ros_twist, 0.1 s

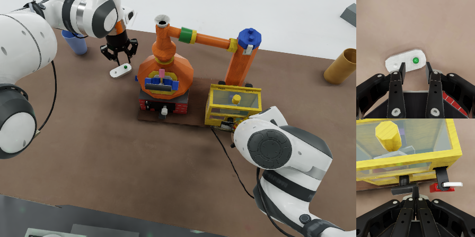R 481 -132 102, 54 -1 -84, -5 -100 -2, 0. L 713 328 54, 0 0 -100, 47 -88 0, 40. Camera 140 4 763, 45 8 -89, 19 -98 1

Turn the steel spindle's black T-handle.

right_twist: {linear: {x: 0.000, y: 0.000, z: 0.000}, angular: {x: 0.00, y: 0.00, z: 0.00}}
right_gripper: {position: 0.000}
left_twist: {linear: {x: 0.000, y: 0.000, z: 0.000}, angular: {x: 0.00, y: 0.00, z: 0.00}}
left_gripper: {position: 0.040}
